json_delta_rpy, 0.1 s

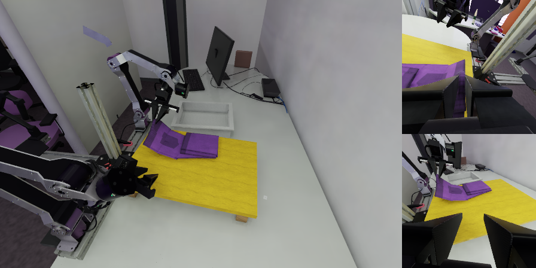R 231 -153 212, 34 77 -54, 91 -41 0, 45. L 154 126 212, -18 -81 -56, -97 6 23, 12. Camera 436 -492 679, -10 76 -64, 99 13 0

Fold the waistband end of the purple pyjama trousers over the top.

{"left": {"grip": 0.00}}
